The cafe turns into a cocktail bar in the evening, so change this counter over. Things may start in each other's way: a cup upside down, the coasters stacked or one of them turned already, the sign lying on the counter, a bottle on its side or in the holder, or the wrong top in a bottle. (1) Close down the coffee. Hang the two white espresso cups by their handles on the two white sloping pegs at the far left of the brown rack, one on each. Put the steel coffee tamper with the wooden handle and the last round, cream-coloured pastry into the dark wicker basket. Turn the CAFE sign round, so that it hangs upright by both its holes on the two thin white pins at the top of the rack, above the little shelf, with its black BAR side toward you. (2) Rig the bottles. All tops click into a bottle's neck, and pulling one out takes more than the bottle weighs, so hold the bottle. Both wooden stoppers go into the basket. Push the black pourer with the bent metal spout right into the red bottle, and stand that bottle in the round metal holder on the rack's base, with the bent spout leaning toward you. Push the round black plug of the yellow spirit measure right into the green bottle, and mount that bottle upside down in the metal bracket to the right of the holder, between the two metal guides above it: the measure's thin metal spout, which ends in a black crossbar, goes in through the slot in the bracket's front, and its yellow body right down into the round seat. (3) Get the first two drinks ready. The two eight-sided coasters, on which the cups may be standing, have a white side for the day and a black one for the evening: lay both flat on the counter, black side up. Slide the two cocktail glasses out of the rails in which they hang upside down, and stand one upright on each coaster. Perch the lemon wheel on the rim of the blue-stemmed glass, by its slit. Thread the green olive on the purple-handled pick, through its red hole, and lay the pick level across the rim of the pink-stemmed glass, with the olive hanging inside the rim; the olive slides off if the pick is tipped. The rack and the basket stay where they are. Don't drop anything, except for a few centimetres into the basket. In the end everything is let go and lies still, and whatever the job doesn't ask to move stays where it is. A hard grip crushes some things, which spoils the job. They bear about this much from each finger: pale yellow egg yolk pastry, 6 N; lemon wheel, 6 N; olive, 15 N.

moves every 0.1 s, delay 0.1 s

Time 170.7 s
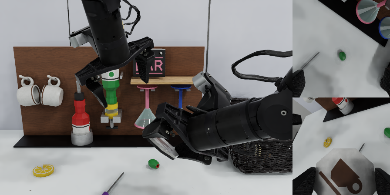C517 R507558376434544561569568526074 L492542398520589540578461549096

R522452512488521541490 L545469465480491466500
R525452510489519542490 L544462466481492467500
R527452508489518542490 L543458467481493468500
R529452506490516543490 L537457471483495471500
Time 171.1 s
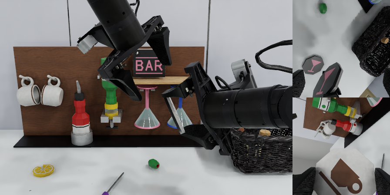C517 R514545379435526571536593499074 L506532386549584524554449566096

R530453505491515543490 L532459474485496474500
R528459503494512538490 L526469482489498480500
R526464502495510534490 L522478487491499485500
R520472501498507525490 L518492494495499491500
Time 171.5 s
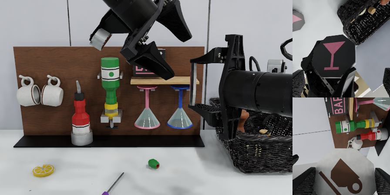C517 R522532380441509580493598484074 L516520379569571515537447577096

R516478501499505519490 L516501499497499496500
R510484501501503511490 L511504501
R507489501502502506490 L508504502
R505492501503501504490 L506502503
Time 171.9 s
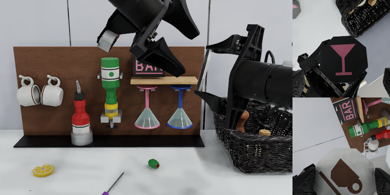C517 R526527380444502583474595480074 L519519378572568513534449579096

R504493501503501503490 L505501503
R503493501503501502490 L505501503
R502494500503500502490 L504501503
R502495500 L502500502
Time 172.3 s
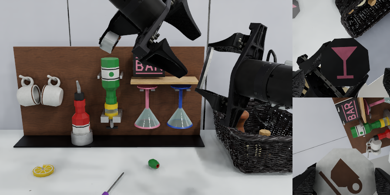C517 R526527381445500583472594481074 L520520378572568514534449579096

R501497500
hold
hold
hold
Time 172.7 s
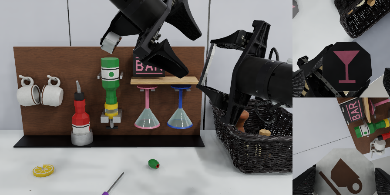C517 R527525381445498584471594483074 L520520378572568514533448579096

hold
hold
hold
L506503501
L512507503
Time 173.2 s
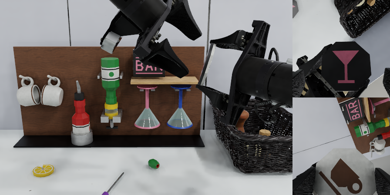C517 R527525381445498583471594483074 L520520379572568514533448579096

L515510503501501500500
L516512503
L513511503
L511509503
